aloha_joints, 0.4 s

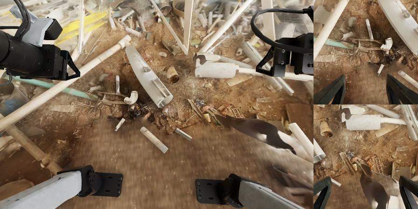R joints -13 77 99 -83 -7 -11, 278 -273 317, 49 1 -87, 0 -100 -2, 98. L joints 12 75 90 -80 7 11, 274 266 280, 43 -3 -90, -2 -100 3, 60. Camera 54 2 544, 45 4 -89, 5 -100 -1
[0.202, 1.314, 1.570, -1.398, 0.118, 0.196, 0.61, -0.230, 1.340, 1.723, -1.452, -0.121, -0.191, 1.00]

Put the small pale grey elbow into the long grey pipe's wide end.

[0.186, 1.225, 1.273, -1.100, 0.254, 0.389, 0.61, -0.230, 1.340, 1.723, -1.452, -0.121, -0.191, 1.00]
